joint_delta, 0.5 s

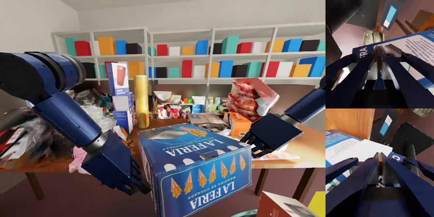R joints 46 -14 -129 -42 -84 -57, 314 -274 121, 14 56 -82, -88 -30 -36, 0. L joints -53 40 -114 49 -66 -14, 217 46 117, 17 -45 -88, 97 26 5, 0. Torso joints 0. Base. Camera 2 1 401, 96 -2 -28, -2 -100 -1

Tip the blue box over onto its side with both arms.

R454526516484537476500 L541490500523505523500 B500500500
